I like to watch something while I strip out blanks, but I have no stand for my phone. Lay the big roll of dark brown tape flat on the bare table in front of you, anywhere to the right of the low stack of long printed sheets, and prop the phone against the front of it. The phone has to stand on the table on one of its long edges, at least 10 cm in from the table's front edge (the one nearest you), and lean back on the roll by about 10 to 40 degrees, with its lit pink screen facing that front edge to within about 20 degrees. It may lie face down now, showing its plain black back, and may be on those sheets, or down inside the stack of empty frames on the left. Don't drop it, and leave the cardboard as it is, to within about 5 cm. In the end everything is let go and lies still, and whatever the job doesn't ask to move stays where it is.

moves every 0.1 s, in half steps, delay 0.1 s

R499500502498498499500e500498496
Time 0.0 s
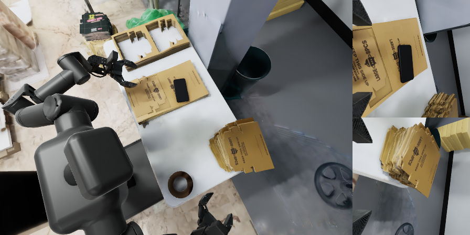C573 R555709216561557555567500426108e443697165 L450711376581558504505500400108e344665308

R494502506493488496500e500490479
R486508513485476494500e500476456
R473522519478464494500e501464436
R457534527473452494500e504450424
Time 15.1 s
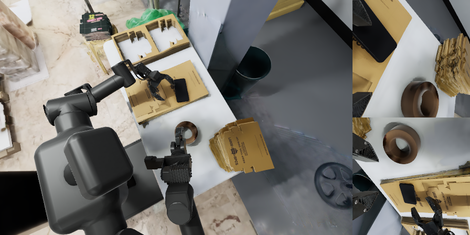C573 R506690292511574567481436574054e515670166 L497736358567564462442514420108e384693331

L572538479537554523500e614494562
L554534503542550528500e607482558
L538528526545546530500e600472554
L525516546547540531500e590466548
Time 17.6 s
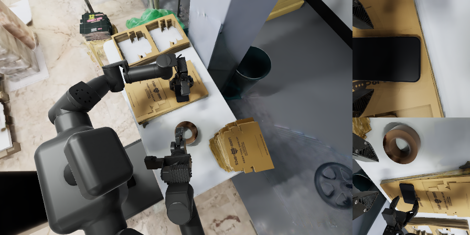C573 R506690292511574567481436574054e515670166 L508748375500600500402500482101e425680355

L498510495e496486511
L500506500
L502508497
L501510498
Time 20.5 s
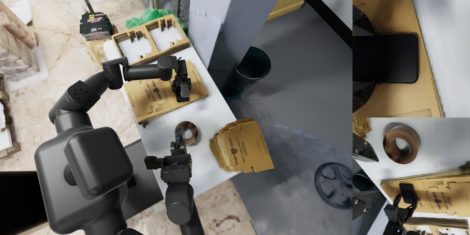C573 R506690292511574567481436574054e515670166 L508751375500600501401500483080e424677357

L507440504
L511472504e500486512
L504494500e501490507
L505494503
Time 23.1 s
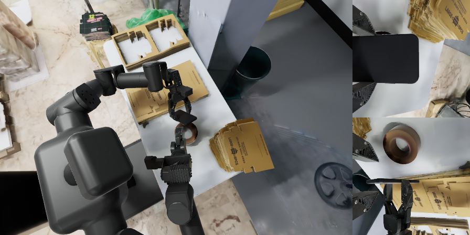C573 R506690292511574567481436574054e515670166 L508718314524569432420474446080e413685352

L464472445481496510490e486512488
L476484466487498507490e491508492
L490492485495500502490e496504495
L497498496
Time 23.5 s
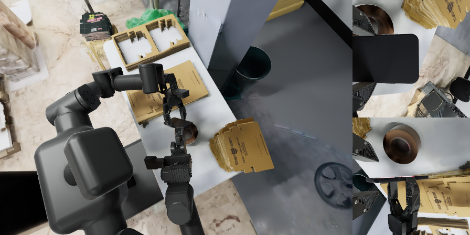C573 R506690292511574567481436574054e515670166 L503713304522562425423463447080e411687350

hold
L498500495
L497500496
L497500496
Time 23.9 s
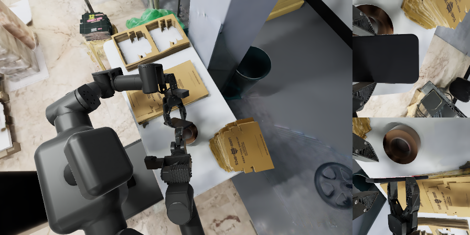C573 R506690292511574567481436574054e515670166 L503713304522562425423463447080e411687349

hold
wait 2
R505512512496498495500
R508524523493496492500
R505530528496496495488
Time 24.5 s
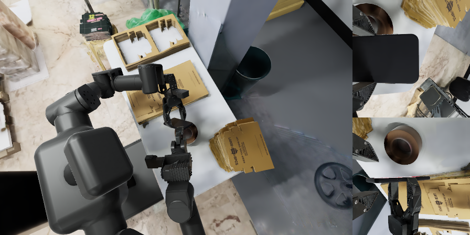C573 R507691293512575565479437575054e515671168 L502713304522562424423463448080e410687349

R503528523498498499488
R502524517500500500491
R500514509
R498512508499500502489
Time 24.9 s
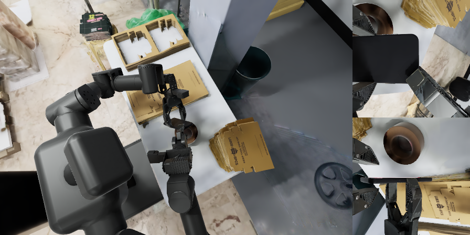C573 R508695297513575565477439576043e516673172 L502713304522562424423463448080e410687349

R500512509499500502489
R501514510500500500491
R500512509
R498514508
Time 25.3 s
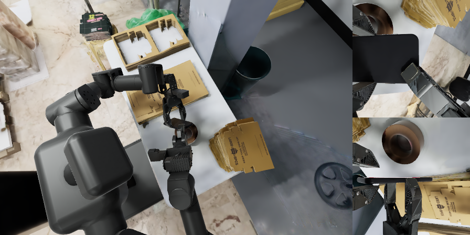C573 R509697299513575565478438576033e515674174 L502713304522562424423463448080e410687349

R498514508
R499512506
R498506503499498502468
R497504501499498502468
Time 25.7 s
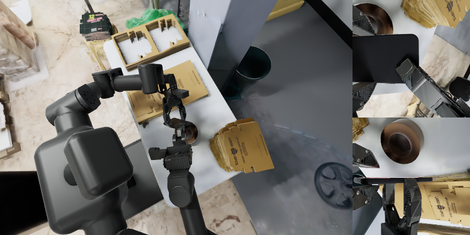C573 R509699300512575565478439576028e515675175 L502713304522562424423463448080e410687349

R500500500500500500477
R501502498498500499491
R501502498498500499491
R503502499500500500491
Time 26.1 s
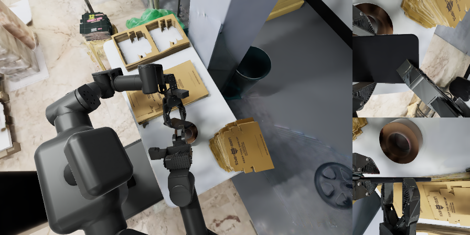C573 R508699301512575565477439576010e515675175 L502713304522562424423463448080e410687349

hold
hold
hold
hold
L500500500500500500529
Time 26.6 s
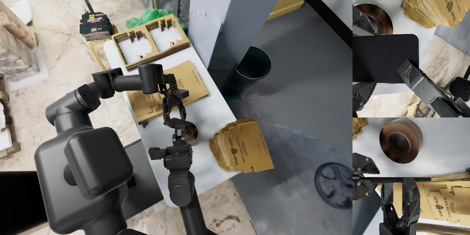C573 R508699301512575565477438575010e515675175 L502713304522562424423463447080e410687349

L500500500500500500529
L500500500500500500526
R497496501 L500502500500500500515
R497496501
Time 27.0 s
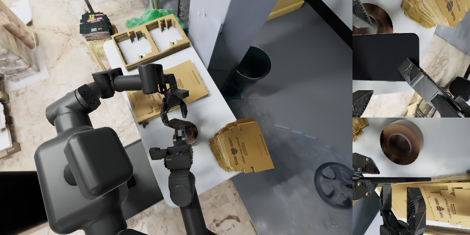C573 R509700300512576564478439576010e515675175 L502713304522562424423463448106e410687349

R497496501
R497498501
hold
L494486519
L490470538
L483450566503496499500
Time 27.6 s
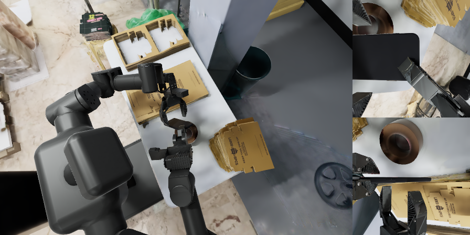C573 R509700300512575565477439576010e515675175 L501711306522561424423463448109e409686351

L475438580503494499500
L470434589506490497500e458442545
L467438587508488498500e450438543
L465440590510488499500
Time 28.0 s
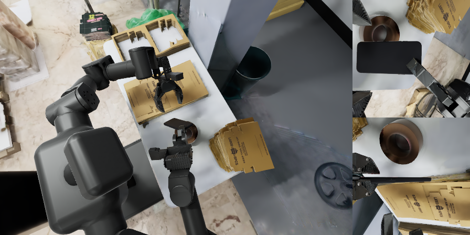C573 R509700300512575565477439576010e515675175 L495698323526563427426465443109e403677358

L463438587508490498500
L478464552505494498500
L494488519e486480508
Le494490503
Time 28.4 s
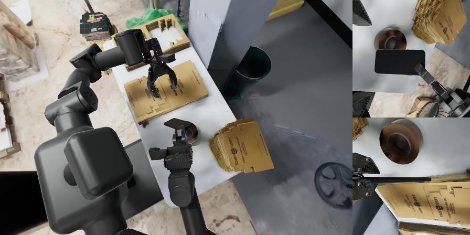C573 R509700300512575565477439576010e515675175 L490690334530565431428468439109e397669362

hold
hold
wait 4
R502500501499504502491e499504502
R507504499499512513491e494508503
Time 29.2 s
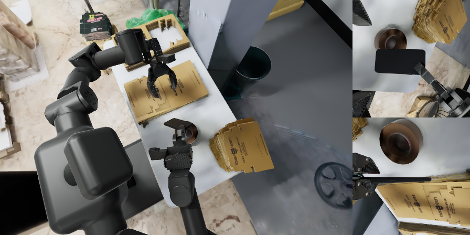C573 R509700300512576564478439576010e515675175 L490690334530565431428468439109e396668363

R513508498500520528491e487516502
R520518493497532542491e480524503
R524530486493542553491e475532504
R521540480492546562491e469536503
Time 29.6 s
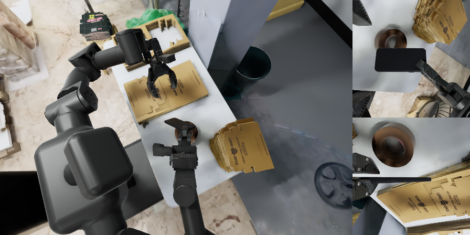C573 R512702299505578562506438578010e512678175 L490690334530566431428468439109e396668363

R515552469490550570491e463538500
R504562461485552576491e459538500
R490568453481550579491e456538500
R476568450480548580491e453536499
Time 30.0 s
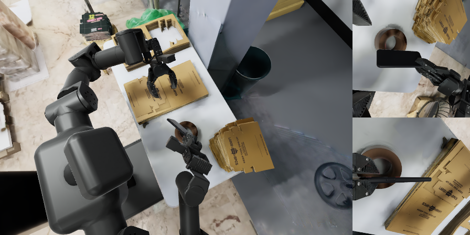C573 R513714291482581555565467569010e504686175 L490690334530566431428468439109e396668363

R463564447478544580491e452534496
R452554450480538576491e455530495
R448542454482532568491e457524494
R451532461484526557491e464520495
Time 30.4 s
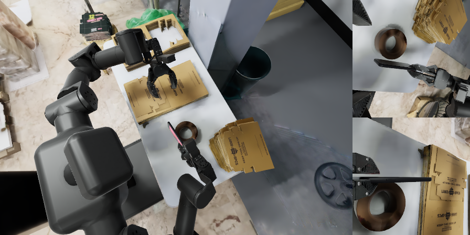C573 R506724282459574553585512551010e497691174 L490690334530566431428468439109e396668363

R458520472487518543491e471514498
R473510483492510526491e482508499
R485502494499504511491e491504500
R492500498
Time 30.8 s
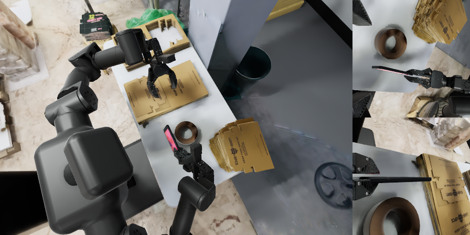C573 R500728277447566553585536539010e492693173 L490690334530566431428468439109e396668363

R493498501
R495498502
R495498502
R496498500
R496498500
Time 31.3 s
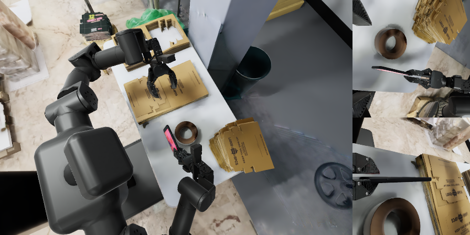C573 R500728277447566554585537539010e492694173 L490690334530566431428468439109e396668363

hold
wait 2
R502504501
R502508501
R503512502
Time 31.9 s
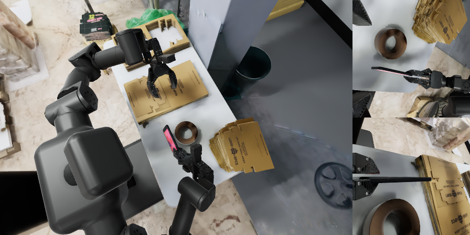C573 R500728277446565553584537539010e492694173 L490690334530566431428468439109e396668363

R503514502
R503516502
R504516500
R504516500
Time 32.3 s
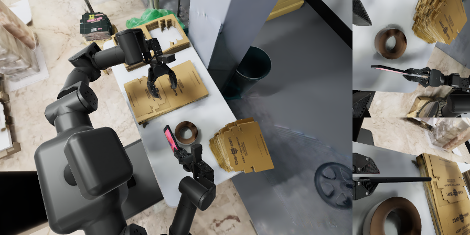C573 R500730277446565554584537539010e491694174 L490690334530566431428468439109e396668363

R504516500
R502514501
R503516502
R504516500
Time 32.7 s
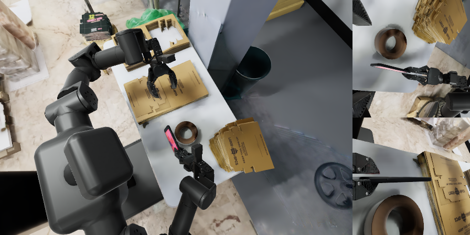C573 R501733278446565554584537539010e491694174 L490690334530566431428468439109e396668363

R504516500
R504516500
R504514500
R504516500
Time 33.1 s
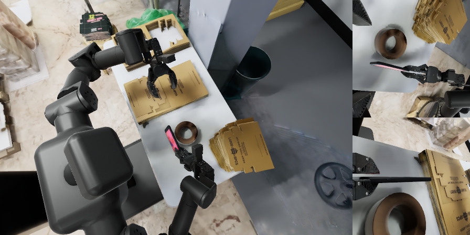C573 R502735278446565554584537539010e491695174 L490690334530566431428468439109e396668363

R503516502
R504516500
R504514500
R504516500497500501491
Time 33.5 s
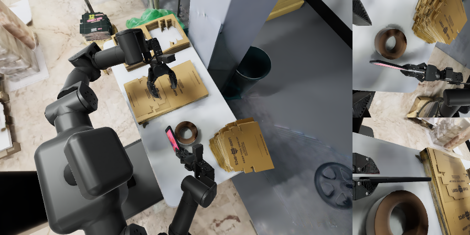C573 R503738278446565554584537539010e490695175 L490690334530566431428468439109e396668363

R503516502
R505514503
R506512501
R506514501
